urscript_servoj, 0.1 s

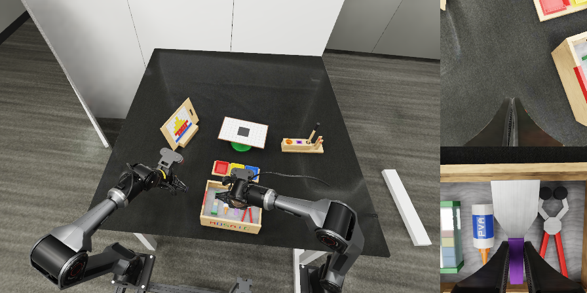R joints 66 104 -76 -20 62 77, 229 -29 116, 25 -3 -97, -9 -100 0, 13. L joints -21 69 -47 2 43 -1, 266 206 190, 42 -19 -88, -41 -91 0, 0. Camera -137 33 999, 57 2 -82, 6 -100 2
servoj([1.1518, 1.8167, -1.3266, -0.3490, 1.0834, 1.3384]) # right
rq_move(223) # right
servoj([-0.3617, 1.1997, -0.8157, 0.0267, 0.7586, -0.0238]) # left
rq_move(255) # left

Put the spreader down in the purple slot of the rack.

servoj([1.0334, 1.6738, -1.2347, -0.3599, 0.8484, 1.1731]) # right
rq_move(255) # right
